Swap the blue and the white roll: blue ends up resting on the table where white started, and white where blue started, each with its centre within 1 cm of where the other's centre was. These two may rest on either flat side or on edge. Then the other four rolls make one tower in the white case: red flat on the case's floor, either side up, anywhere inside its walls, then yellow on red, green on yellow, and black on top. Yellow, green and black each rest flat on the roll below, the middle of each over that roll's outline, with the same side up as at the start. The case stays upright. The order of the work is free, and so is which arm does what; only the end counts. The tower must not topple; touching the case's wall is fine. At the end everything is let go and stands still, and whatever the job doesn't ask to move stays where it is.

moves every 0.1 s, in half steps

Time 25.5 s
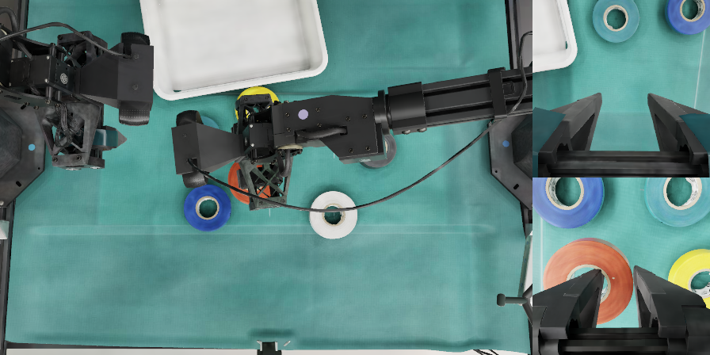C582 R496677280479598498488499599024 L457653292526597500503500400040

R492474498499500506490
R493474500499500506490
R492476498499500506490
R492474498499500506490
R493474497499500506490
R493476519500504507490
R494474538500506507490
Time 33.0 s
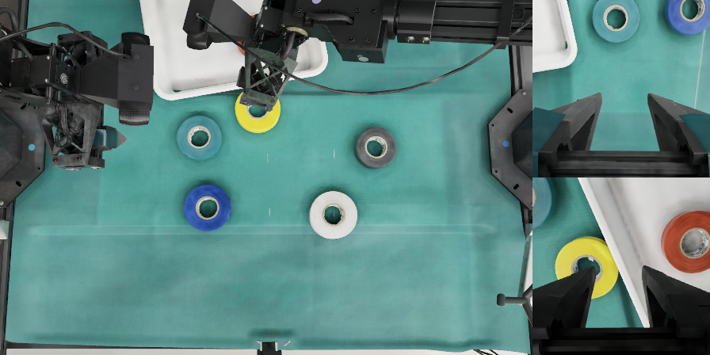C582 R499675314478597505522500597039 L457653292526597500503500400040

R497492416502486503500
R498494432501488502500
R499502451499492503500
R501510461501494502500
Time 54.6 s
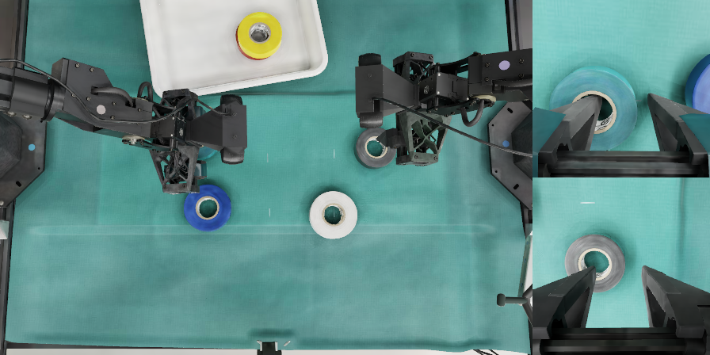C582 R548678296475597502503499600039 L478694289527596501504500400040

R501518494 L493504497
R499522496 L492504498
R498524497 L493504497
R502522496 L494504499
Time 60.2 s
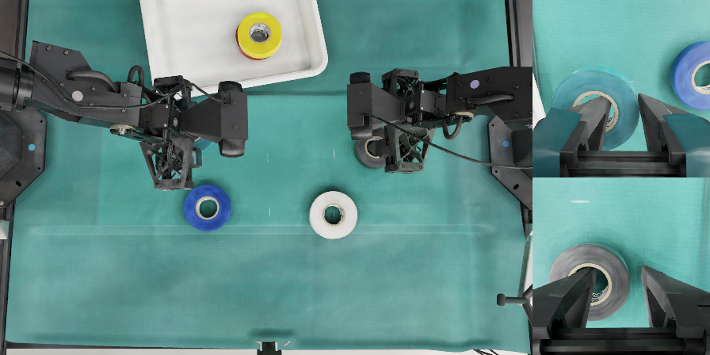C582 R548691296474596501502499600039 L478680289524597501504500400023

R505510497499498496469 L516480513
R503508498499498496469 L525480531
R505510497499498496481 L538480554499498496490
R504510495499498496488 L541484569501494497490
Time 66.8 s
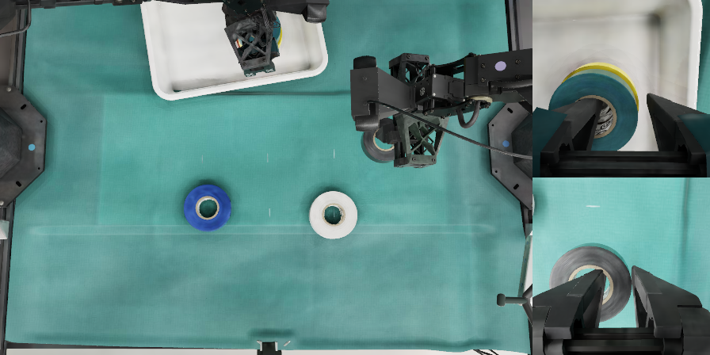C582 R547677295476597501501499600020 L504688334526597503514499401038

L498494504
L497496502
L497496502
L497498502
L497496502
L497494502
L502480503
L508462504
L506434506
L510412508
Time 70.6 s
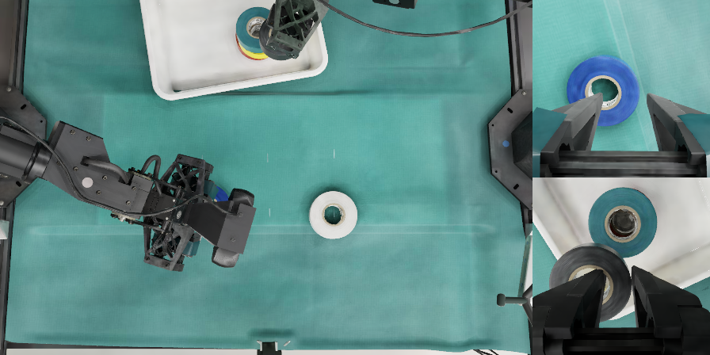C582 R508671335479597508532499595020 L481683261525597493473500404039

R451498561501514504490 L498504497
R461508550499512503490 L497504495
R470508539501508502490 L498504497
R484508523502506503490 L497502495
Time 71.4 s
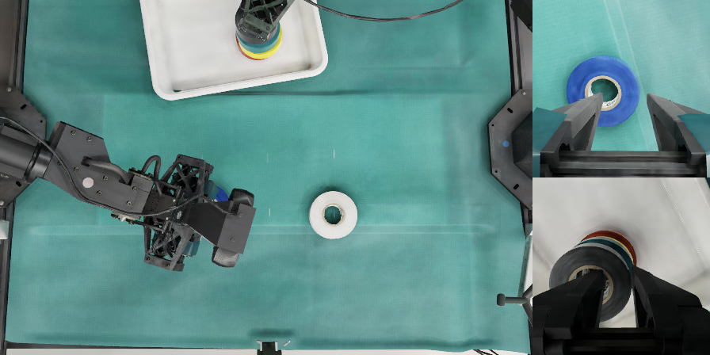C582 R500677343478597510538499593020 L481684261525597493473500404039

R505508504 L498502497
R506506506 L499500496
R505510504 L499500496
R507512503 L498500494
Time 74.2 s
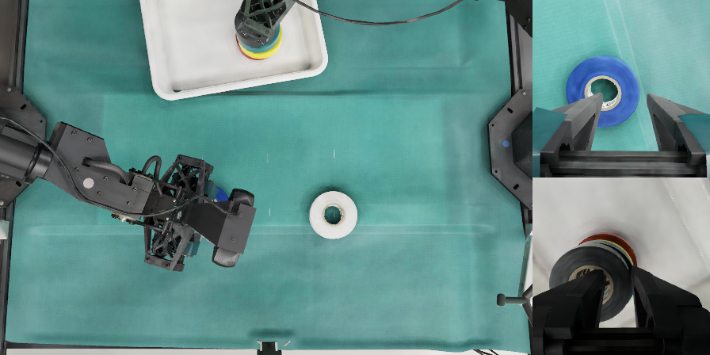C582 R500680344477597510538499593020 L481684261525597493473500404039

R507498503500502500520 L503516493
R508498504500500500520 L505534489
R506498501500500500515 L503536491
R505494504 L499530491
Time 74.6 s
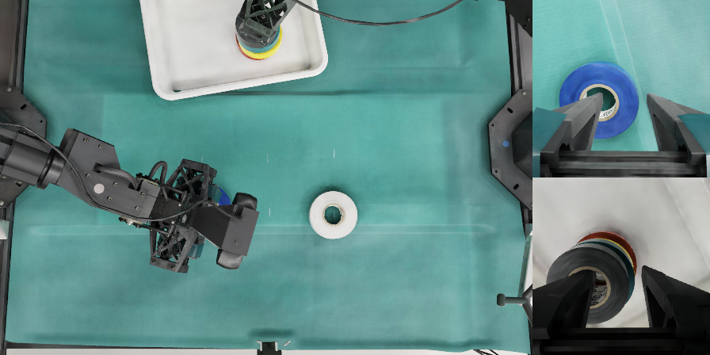C582 R500681344478597510538499592039 L481688260525597493473500404039

R504496502 L497522495
R505496504 L498520497
R501476504 L497518495
R496462505 L498516497
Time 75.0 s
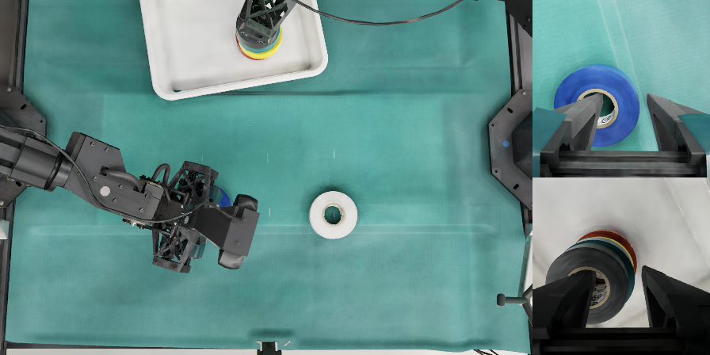C582 R501680344479597510538499592039 L482691260525597493473500404039

R493434504 L496514498
R493412507 L497512495
R502412489501496504500 L497512495
R509412470502492506500 L497512495
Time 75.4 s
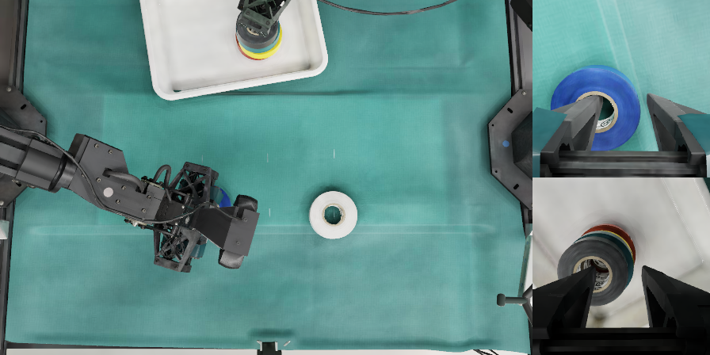C582 R501673343481598508538499592039 L482693260525597493473500404039

R514424448503486508500 L499508498
R521444429503482505500 L496504498
R525464414501480504500 L497502495
R527472413501480504500
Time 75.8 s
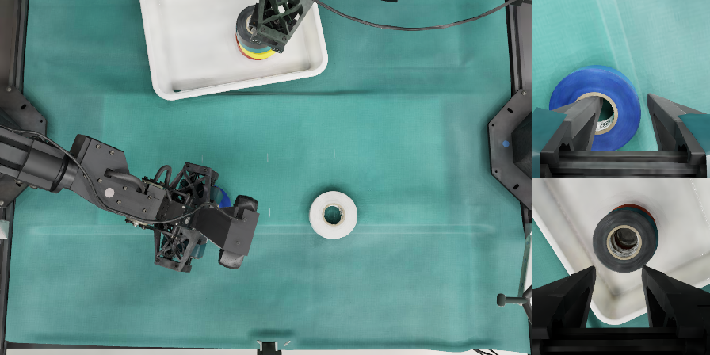C582 R505667332479598507530500595039 L482694260525597493473500404039

R526476416502480506500 L497502495
R527480420503480505500 L498502497
R528484419502478503500 L497500495
R527486418501476504500 L499500496
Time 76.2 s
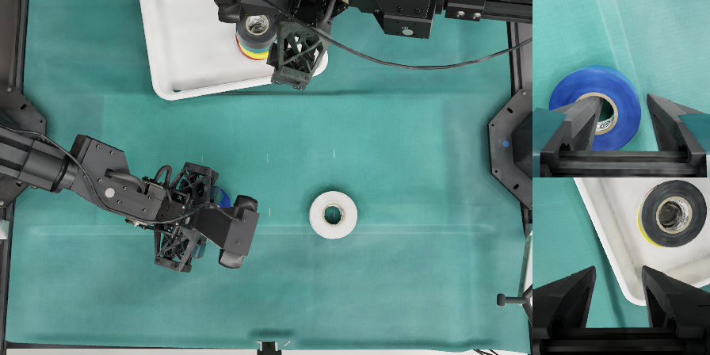C582 R510666319478597505520499598039 L482694260525597493473500404039

R528488419501476504500 L496500498
R529490421501478504500 L498500497
R530490418499478503500 L498500497
R530490418501478502500 L496502498
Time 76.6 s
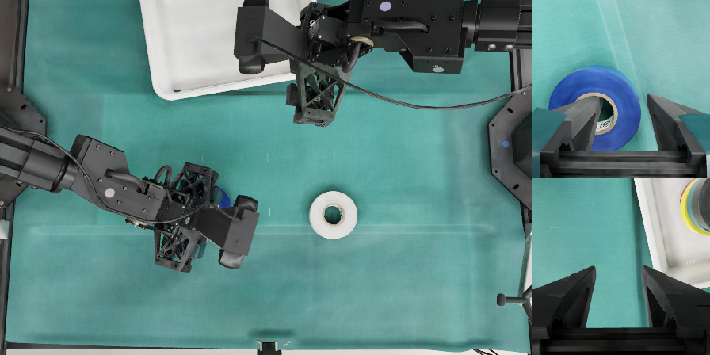C582 R514666306477597502508499600039 L481694260525597493473500404039

R528490419499478503500
R529494421499478503500 L497500495
R530494418499476503500 L498500497
R531496420501476502500 L495502496
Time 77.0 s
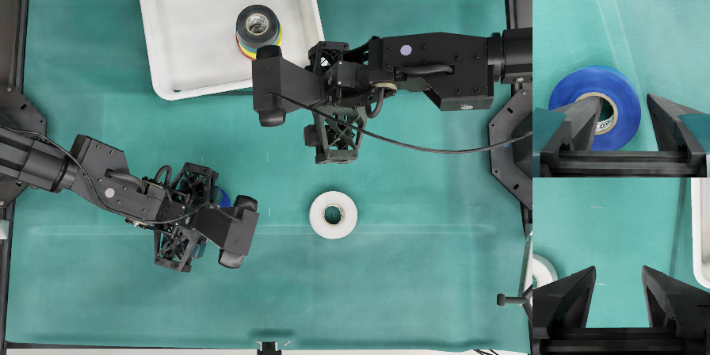C582 R519666292477597499495500600039 L481694260525597493473500404039

R530496418499478503500 L498500497
R531502420499480503500 L497500495
R532508424501480502500 L498500494
R532512421501480502500 L498500497
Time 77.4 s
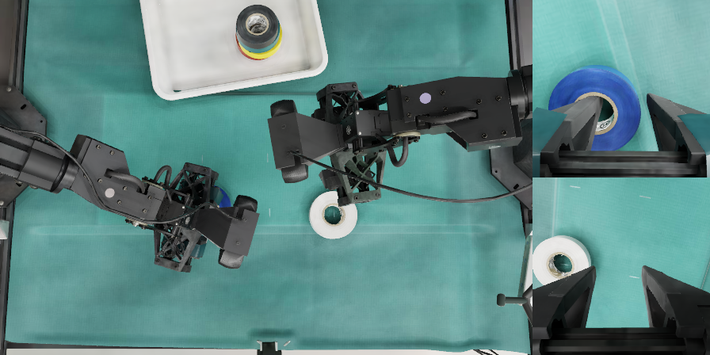C582 R524668279477597497483499599039 L481694260525597493473500404039

R529524428501482502500 L498502497
R524528439499486503500 L499500496
R519522459499490503500 L499498496
R513526477500492500500 L499500496
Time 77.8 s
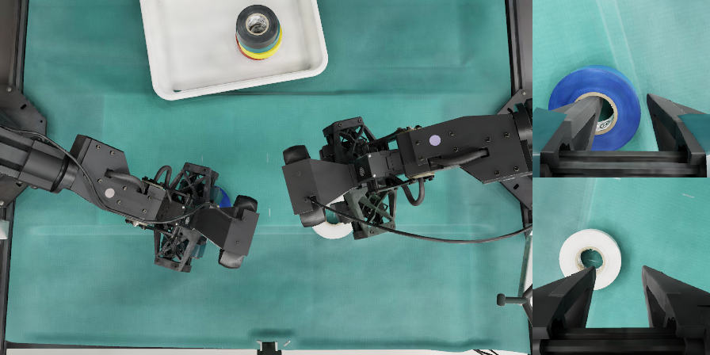C582 R528672270476597495476499597039 L481694260525597493473500404039

R507530486500494500500 L498500494
R508534490 L496500498
R508532490500494500500 L499498496
R508526490499494498500
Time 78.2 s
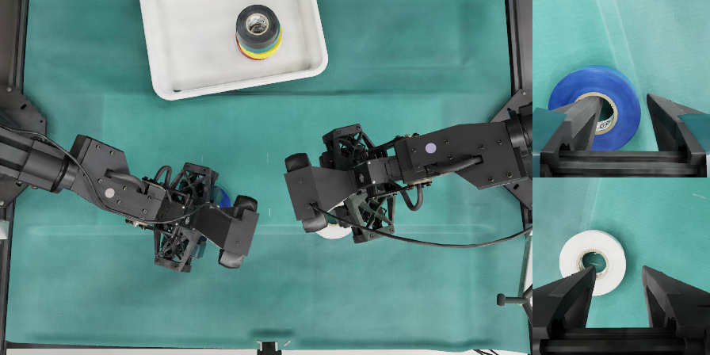C582 R528676269476597494474499597039 L481694260525597493473500404039

R504518492
R507516493 L498500497
R506518494 L498500497
R506522494 L498500497
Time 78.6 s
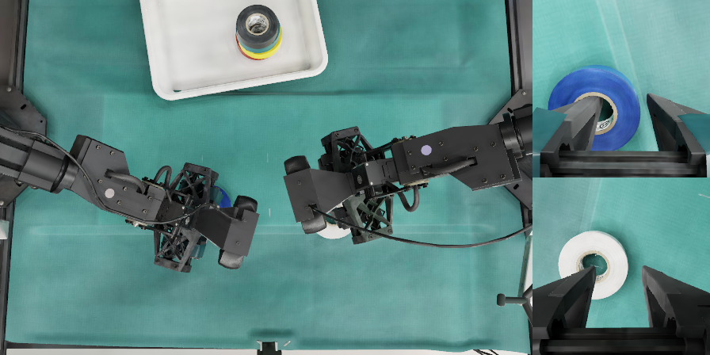C582 R528679268476597494474500597039 L481694260525597493473500404039

R508524495
R506516494
R507510496 L498498497
R507508496
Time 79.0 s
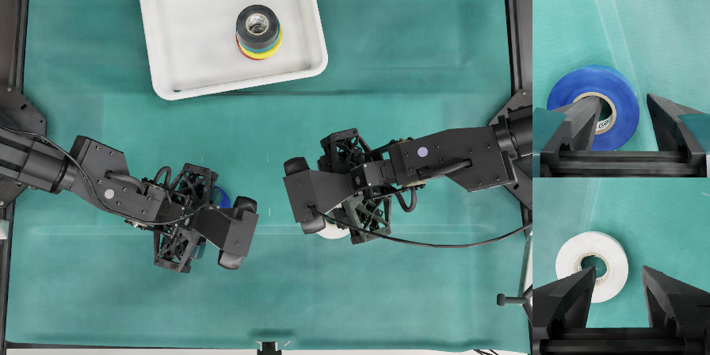C582 R528681268476597494474500597039 L481694260525597493473500404039

R506506494
R507504496
R507504496
R507504496
R506504494 L503496501
R507504496
R508506495
R507506496
R507504496
R507504496
R507504496
R506522491 L502500499502502499472
R505540489 L500500500500500500472
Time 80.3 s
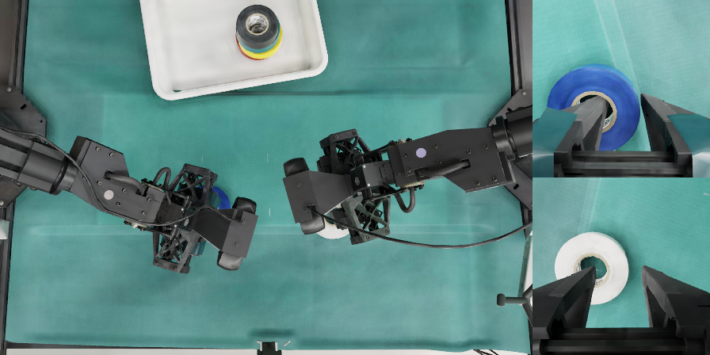C582 R528682268476597494474500596039 L481694260525597493473500404026

R506542491 L501500497500500500483
R504532492 L502498499500500500486
R507526496 L503498501499500498486
R507524496 L503498501499500498486
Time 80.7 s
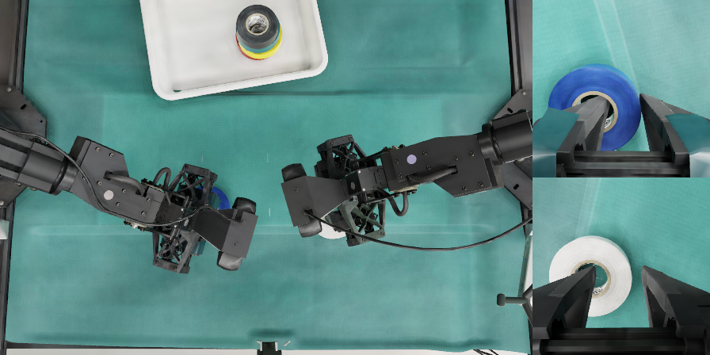C582 R528687267476597494473500596039 L481694260524597493473500404025

R508522495 L508482497
R508520497 L512468497
R507516496 L514446496
R507516496 L514434496
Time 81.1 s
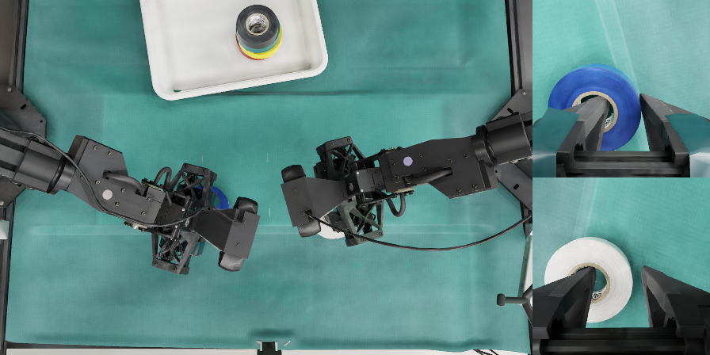C582 R528690267476597494473500596039 L481691259522597493473500404025

R509512496 L516438495498500494490
R507510496 L512446497
R508510497 L512452497
R507510496 L509456496
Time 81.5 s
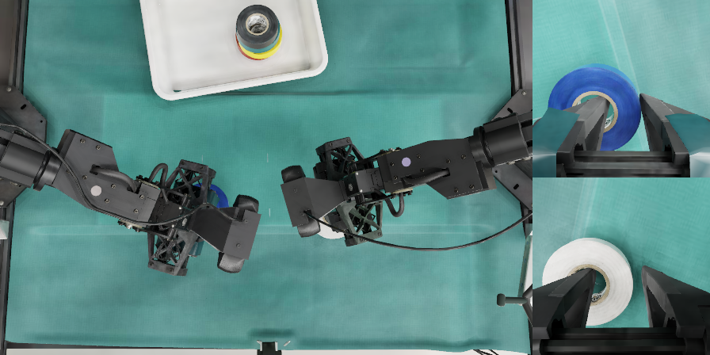C582 R528691267476597494474500596039 L481684260522597494474500404025

R509508496 L509462496
R508508495 L512464497498502494490
R507508496 L511470495498502494490
R508506495 L511472495
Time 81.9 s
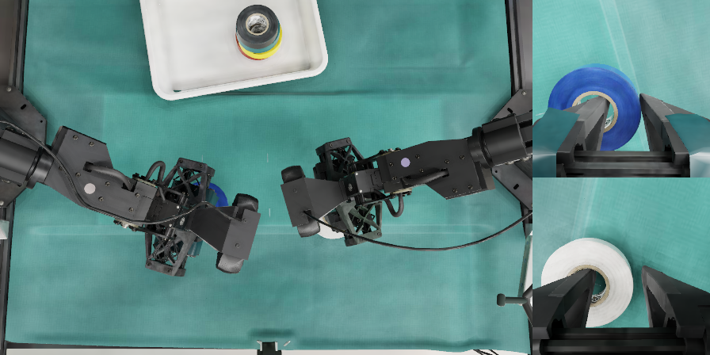C582 R528691267476597494474500596039 L481682260522597494474500404025

R507504496 L511470495
R508506495 L511464495498502494490
R508506495 L509472496
R509504496 L511476495498502494490
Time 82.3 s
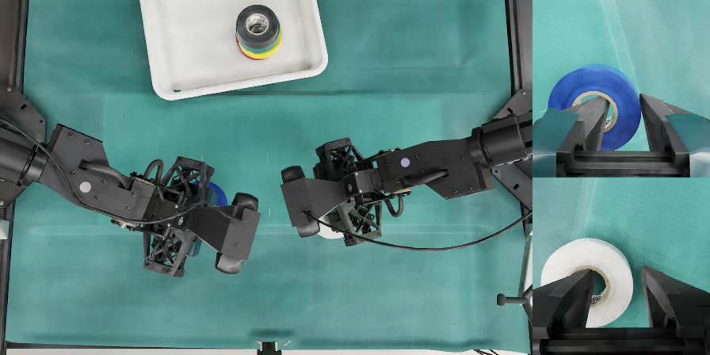C582 R528691267476597494474500596039 L481679260522597494474500404025

R508506497 L512480497
R509506496 L511482495
R507504496 L511484498
R508504497 L511482495
R507504496 L511482495
R509506496 L511482495
R508504497 L513484494
R508504497 L513482494498502494490
R508504497 L509486496
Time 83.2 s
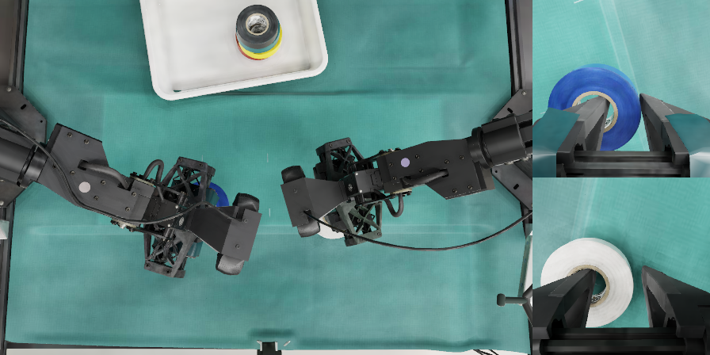C582 R528691267476597494474500596039 L481678259523597493473500404025

R507504496 L507488496
R508504497 L506488498
R509504496 L506488498
R507504496 L507490500
R508504497 L506490498
R507504496 L508490497
R507504496 L506490498
R506502494 L506490498
R509504496 L506490498
R508504495 L507492500
R508504497 L506490498
R507504496 L506492498
R507502496 L506490498
R507504496502496499472 L506490498
R507502496502496499472 L506492498
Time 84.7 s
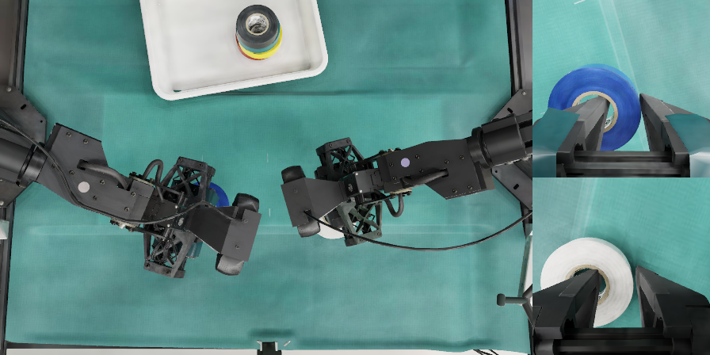C582 R528692267476597494473500596026 L482678259524597493473500404025

R507502496502498499483 L506490498
R508504497502498499487 L506490498
R508504495502496499487 L504492499
R507502496500496500487 L506490498
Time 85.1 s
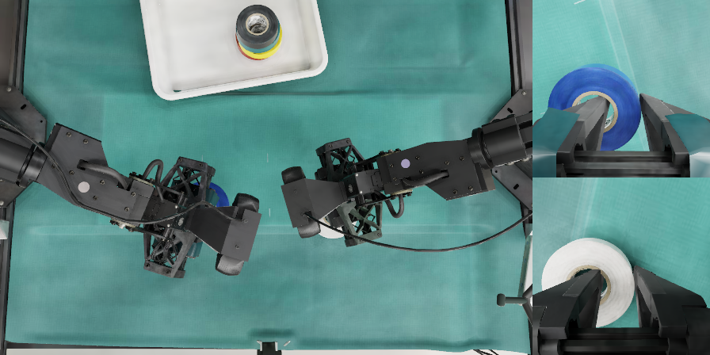C582 R528692267476597494473499596025 L482678259524597493473500404025

R506504494 L507490500
R508504497 L506490498
R502488496 L505490497
R497472495 L508490497
R496450493 L506490498
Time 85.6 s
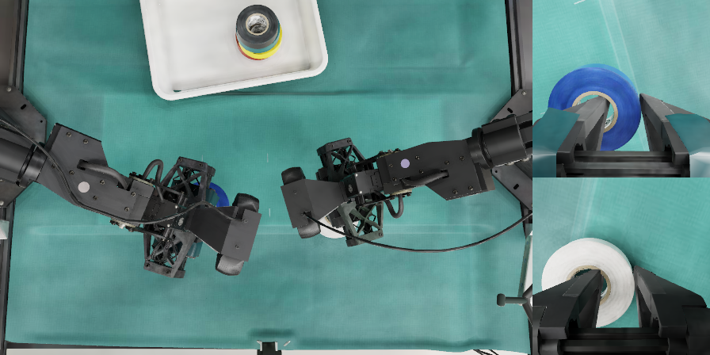C582 R529691267478597494473500596025 L482678259524597493473500404025

R493430493 L509490499
R491420494 L506490498
R493422493 L506490498
R494436494 L506490498
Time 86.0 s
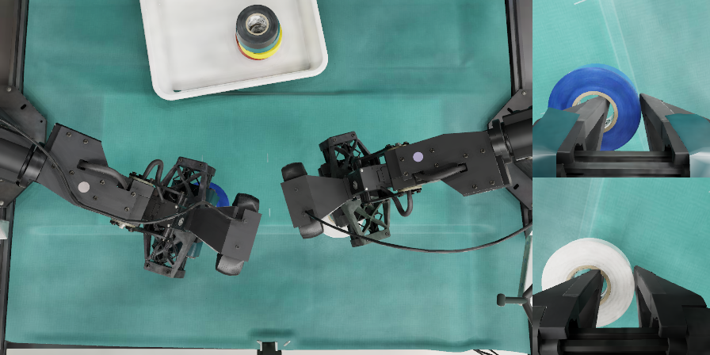C582 R528681267478597494473499596025 L482678259524597493473500404025

R494448494 L504492499
R494466494 L506492498
R494474494 L504492499
R496482493 L508490497
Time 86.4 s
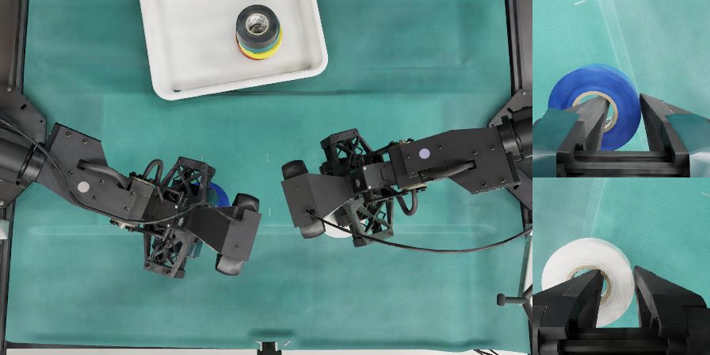C582 R528677267478597494472499596025 L482678259524597493473500404025

R495482492 L506494498
R496482493 L504494499
R493482493 L506492498
R494484494 L503492498
R493482493 L504492499
R494482494 L503494498
R493484493 L504496499
R493484493 L504494499
R494484494 L505494497
R493484493 L504494499
R495482492 L504496499
R494484494 L503494498
R493482493 L504494499
R493484493 L504494499
R495484492 L505496497
R496484493 L504496499
R496484493 L504496499
R496484493 L503496498
R494484494 L504496499
R493484493 L504494499
R500480512498502504490 L504494499
R505480530 L506496501
R512478552499504503490 L505494497
R521482572501508502490 L503496501
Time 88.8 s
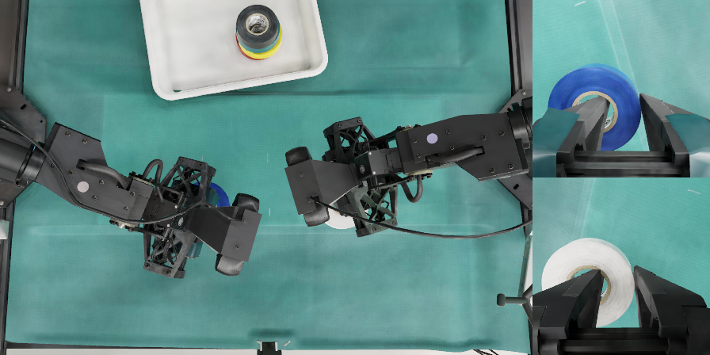C582 R529675272477597494474499596025 L482678259524597493473500404025

R524480580501510502490 L522494497
R525482579498510501490 L543494496
R527484578498508501490 L565500500500496500490
R529484577498508501490 L576508503
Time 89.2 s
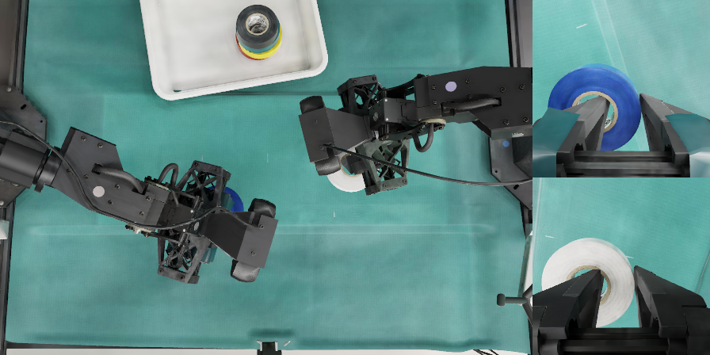C582 R533672286476597496478499598025 L489676257525596493472500404025

R529488574500508500490 L585506506501494502490
R527486573500510500490 L585508506501494502490
R523488557499506498490 L586506508500494500490
R520490549 L586506508500494500490
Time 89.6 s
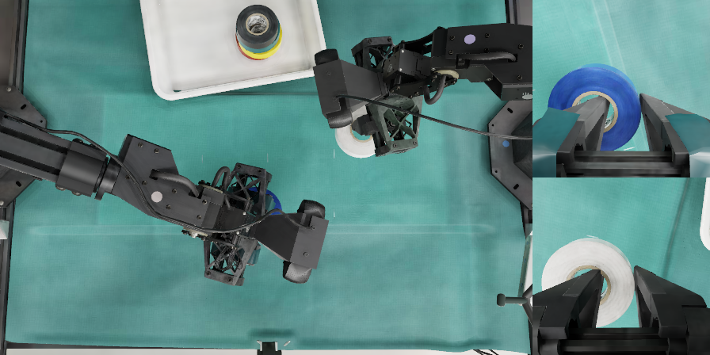C582 R537670298476597497483499598025 L503677257525597493474500403025

R512494526 L586506508498494501490
R508496512 L589504508498492501490
R504498502 L586504508500494500490
R504500499 L586506508
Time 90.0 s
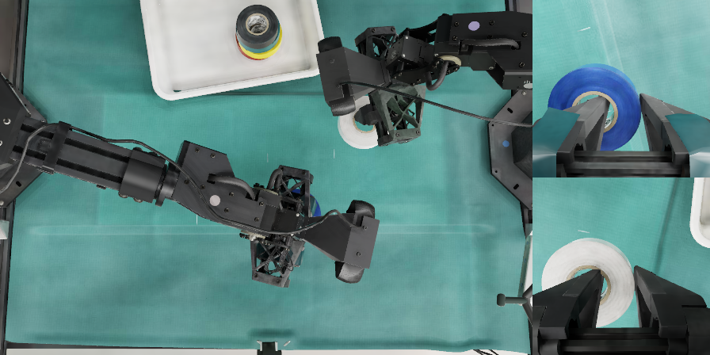C582 R537670300477597497483499599025 L517678256525597494477500403025

R504498499 L583508506500496500490
R504498499 L576510507
R504498499 L560508511
R504498499 L540516510500496500490
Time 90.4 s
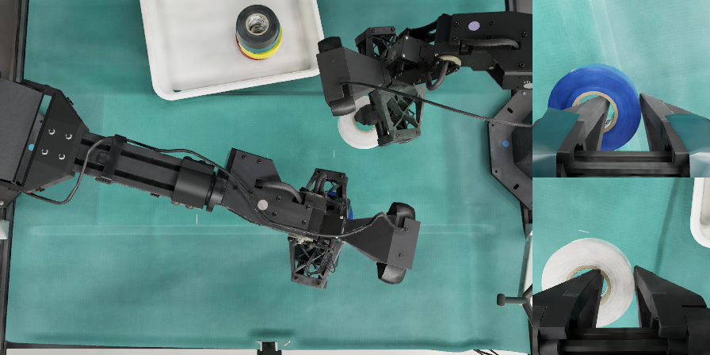C582 R537670300477597497483499599025 L528680256524597494478500402025

R506500498 L530518509
R504498499 L525520510
R504498499 L523516513
R504500502 L518514512
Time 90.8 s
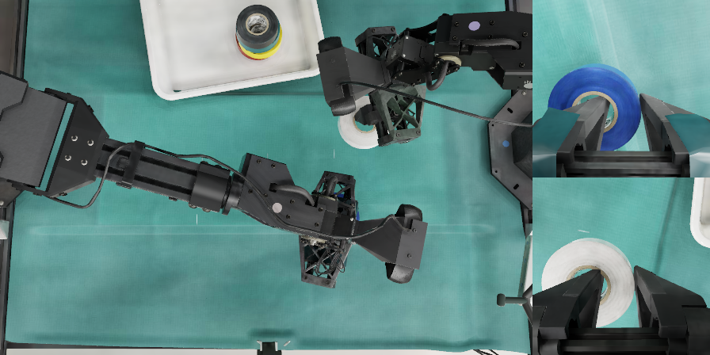C582 R537670300477597497483499599025 L531684256523597495478500402025

L515510512
L511510510
R504500499 L508512509
R506500501 L509514511
